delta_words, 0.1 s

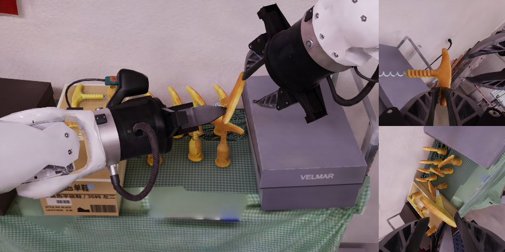R 76 395 479, -40 79 46, 38 61 -70, 39. L 39 439 474, 92 10 39, 34 -72 -61, 13. Camera 728, -1 70 72, 100 2 0

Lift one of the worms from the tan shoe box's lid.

R right 1 tipaway 8 ccw 17 tipright 10 open 1 L right 1 up 1 away 1 tipaway 0 close 13
